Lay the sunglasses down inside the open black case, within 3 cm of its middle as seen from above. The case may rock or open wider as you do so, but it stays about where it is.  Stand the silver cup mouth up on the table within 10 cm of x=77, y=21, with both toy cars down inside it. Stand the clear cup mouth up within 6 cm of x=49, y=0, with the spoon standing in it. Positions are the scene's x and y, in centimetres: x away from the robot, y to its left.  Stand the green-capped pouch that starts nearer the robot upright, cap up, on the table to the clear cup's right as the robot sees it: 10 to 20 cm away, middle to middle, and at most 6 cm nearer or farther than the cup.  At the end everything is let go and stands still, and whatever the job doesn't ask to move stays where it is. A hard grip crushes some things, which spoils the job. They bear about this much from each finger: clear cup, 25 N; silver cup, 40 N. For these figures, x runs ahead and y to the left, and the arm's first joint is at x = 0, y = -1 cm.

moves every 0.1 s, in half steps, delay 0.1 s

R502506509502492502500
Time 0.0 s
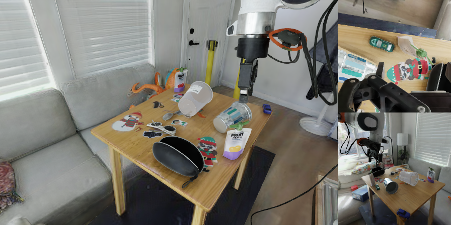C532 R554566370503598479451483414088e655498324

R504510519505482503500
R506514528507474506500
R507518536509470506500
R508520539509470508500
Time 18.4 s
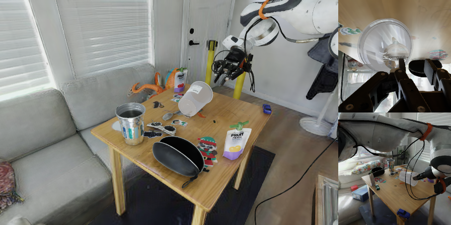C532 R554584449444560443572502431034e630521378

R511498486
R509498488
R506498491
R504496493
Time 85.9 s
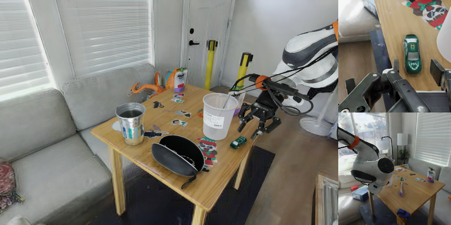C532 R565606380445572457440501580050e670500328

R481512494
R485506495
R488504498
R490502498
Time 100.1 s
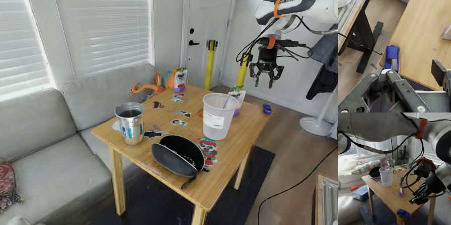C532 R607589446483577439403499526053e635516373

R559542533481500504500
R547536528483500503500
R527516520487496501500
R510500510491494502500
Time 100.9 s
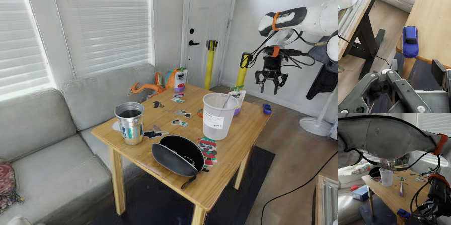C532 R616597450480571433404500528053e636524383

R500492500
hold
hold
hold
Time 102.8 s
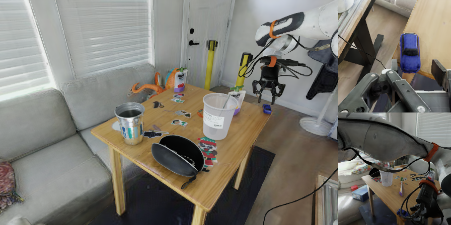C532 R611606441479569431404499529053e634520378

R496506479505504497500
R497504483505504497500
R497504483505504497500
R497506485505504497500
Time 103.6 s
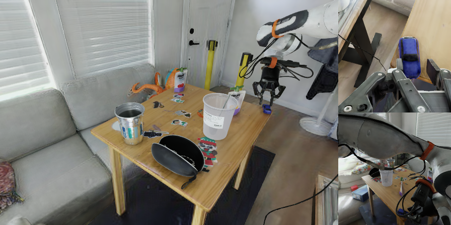C532 R610606439477571433405499531030e635517375

R507506497498500498480
R506506501500498498480
R501490504500498498480
R499472504
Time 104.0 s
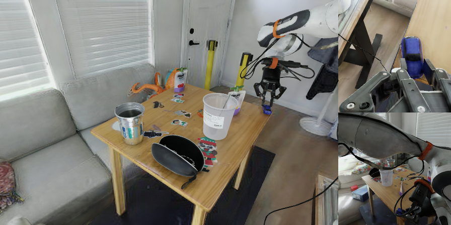C532 R611606438478570433405500531030e635516374

R482444498505496497490
R467418493509492498490
R440382483515488495490
R422356473522484494490
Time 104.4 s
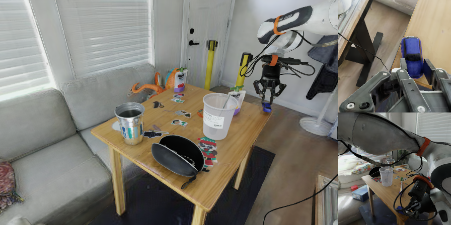C532 R607600437480574435404500529030e635513369

R409340465524480493490
R406334460526478493490
R408334460524478495490
R410338461524480495490
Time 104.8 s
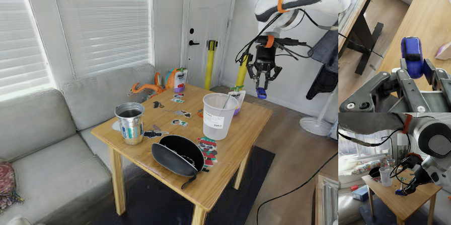C532 R593578432488583445402499520030e636507359

R412342463524480495490
R413344466524480493490
R411350467524480493490
R410356469524480493490
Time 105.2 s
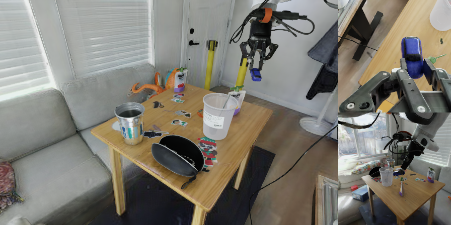C532 R579556426494590457401498510030e636504352

R416380472520480494490
R423404476517482495490
R412430473517484495490
R397448472518482493490
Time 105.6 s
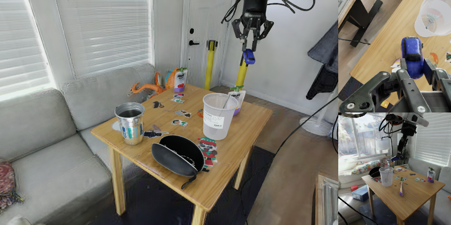C532 R566540421496595468400497502030e633504350

R369468460522480494490
R348480454524480495490
R333490451527480496490
R326494451529480498490
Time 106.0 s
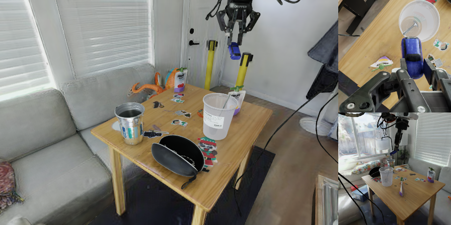C532 R547535412500598480400499492030e626506348

R326498453529480500490
R325500455528480502490
R338508462526480503490
R351516469524482503490
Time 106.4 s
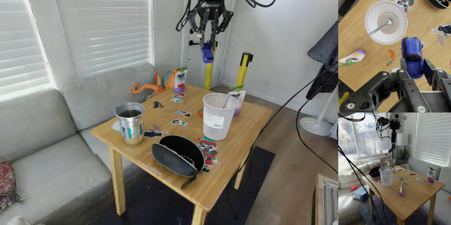C532 R523535402501600495402500482030e615510347

R372526477520484504490
R388532481518486504490
R382550477520486504490
R374564470523484505490
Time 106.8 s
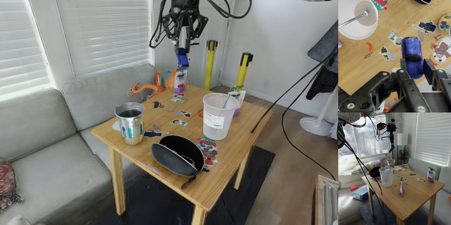C532 R505540396498600506403500474030e606515345

R363582459525482507490
R361596453525480507490
R378594458522482504490
R397586466518484504490
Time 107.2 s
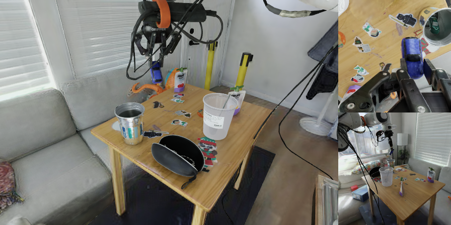C532 R484551389492598519406499465030e599519341

R411574475516488503490
R419568479515488505490
R432558484512490502490
R444550486510492502490
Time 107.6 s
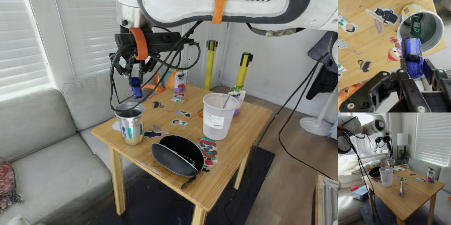C532 R471560383487595527409499458030e594523338

R466534497504496501490
R480520506
R492512511
R498508512
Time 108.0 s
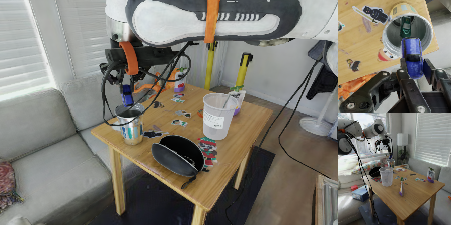C532 R467563381485594529410499457030e592525337

R498508512
R498508512
R498508512
R496508507
R497506504
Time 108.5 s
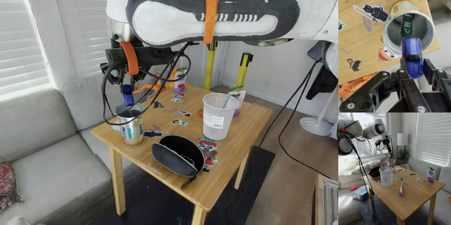C532 R467564383485594529410499457030e592525337

hold
hold
R503498496
R503498496
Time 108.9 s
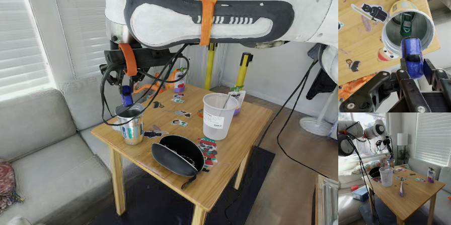C532 R466565383486595529410499457030e591526338

hold
hold
hold
hold
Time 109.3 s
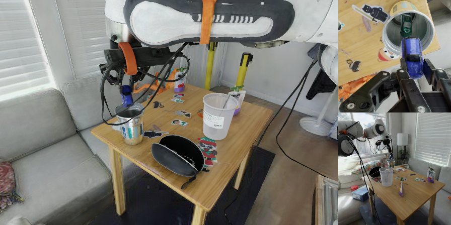C532 R467564383486595529410500457030e591526338

R502524500
R502546500498500498490
R502568498496500497490
R500582500
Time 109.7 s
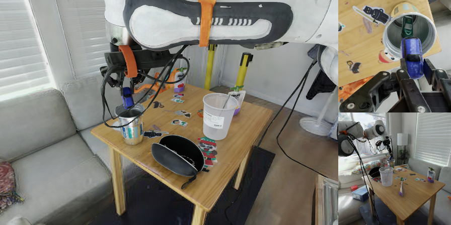C532 R467568383488595528410501457030e591527338

R498586498496500501490
R501586496494500501490
R503570495493502503490
R504556493493502503490
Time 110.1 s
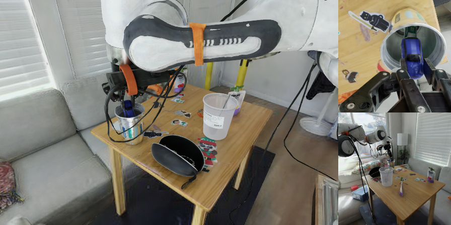C532 R467581384490596527410503456030e591527338

R504542493495504505490
R502532490495504505490
R502522490496504507490
R502514490496504507490
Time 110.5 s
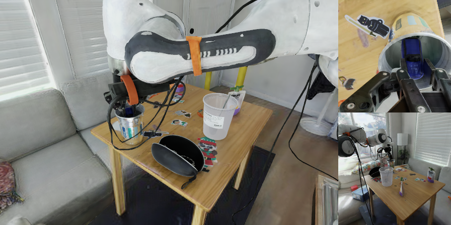C532 R467586384490596527411503455030e590527338

R504508491497504505490
R506504491497504505490
R506504491497504505514
R506504491497504505507
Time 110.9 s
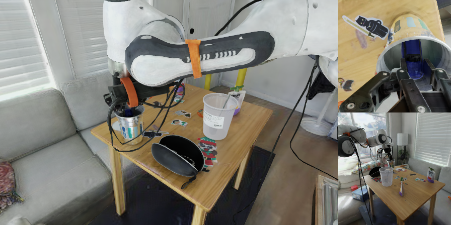C532 R466586384489596527411502455030e591527338

R510506492495504503507
R514508493
R513510495
R511512496
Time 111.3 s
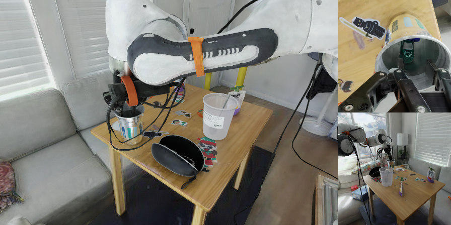C532 R466586383488596525410500457036e592525338

R504510499
R500506500
hold
hold
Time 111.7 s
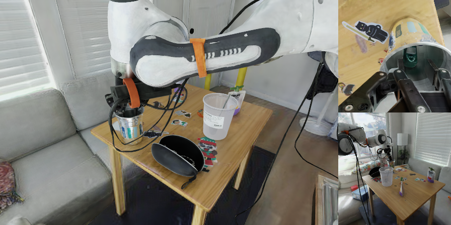C532 R467587383488596525410500457036e593525338

hold
hold
R496498501
R496498501
R496498501
R496498501
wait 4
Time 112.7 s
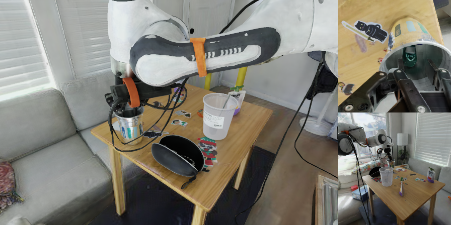C532 R467586383488596525410500457036e593525338

hold
R500504502
R500476500
R500450500
R500422498
R503404496
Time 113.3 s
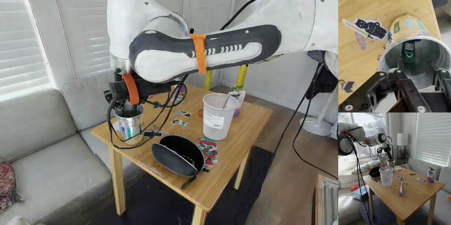C532 R467581383487596525410499457036e592525338

R504392491
R504388489
R503398486500498498540
R500410488500498498540
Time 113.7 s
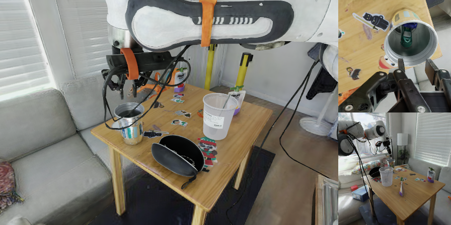C532 R469564381488596525409499458039e591527338

R496446491500498498540
R493474494502496498539
R490496498502496498529
R494504499502496498520
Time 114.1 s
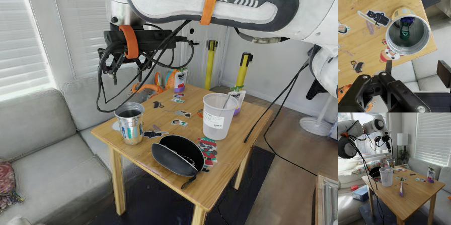C532 R468557380487596525409499458077e588531339

R498502498503498496510
Re490512498
hold
hold
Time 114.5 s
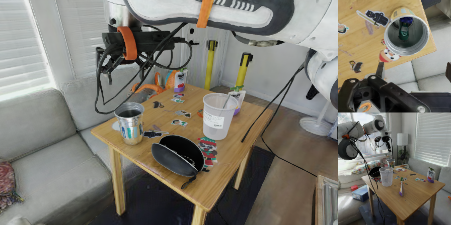C532 R468557380488596524410499457088e586533339

hold
R503500505
R503500505
R503500505
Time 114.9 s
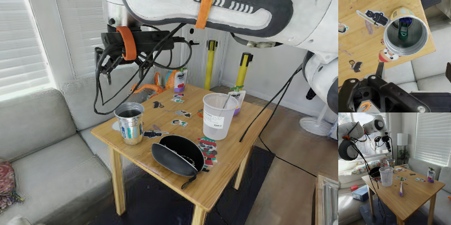C532 R468557380488596525410500457088e586534339

hold
hold
hold
hold
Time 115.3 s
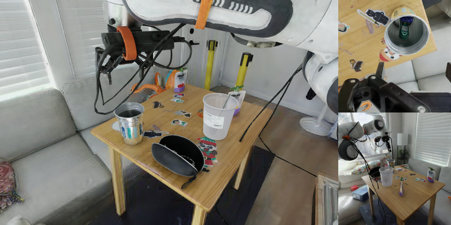C532 R468557380488596525410500457088e586534339

hold
hold
hold
hold
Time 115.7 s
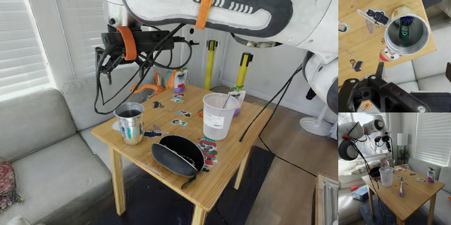C532 R468557380488596526410500457088e586534339

hold
hold
hold
hold
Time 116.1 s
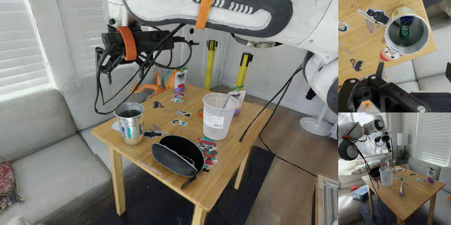C532 R468557380488596526410500457088e586534339

hold
hold
hold
hold
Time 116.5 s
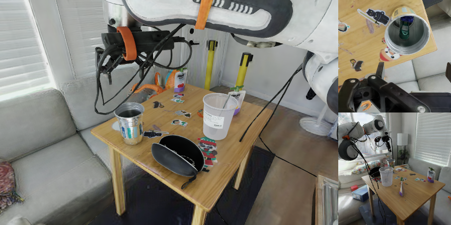C532 R468557380488596526410501457088e586534339

done
